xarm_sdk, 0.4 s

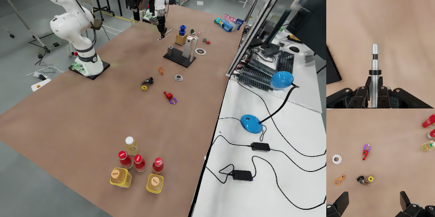R 517 -570 532, 7 -2 -100, -11 -99 1, 90. L 282 124 81, 19 -3 -98, -88 44 -19, 14. Camera 834 -1081 767, -20 53 -83, 89 44 6
right.set_servo_cartesian([517.3, -570.3, 531.6, 179.1, -3.9, -6.3])
right.set_gripper_position(844)
left.set_servo_cartesian([282.2, 124.3, 80.6, -169.2, 3.6, -116.1])
left.set_gripper_position(133)

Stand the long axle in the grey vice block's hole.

left.set_servo_cartesian([329.7, 77.9, 120.8, -163.2, 23.7, -119.8])
left.set_gripper_position(0)
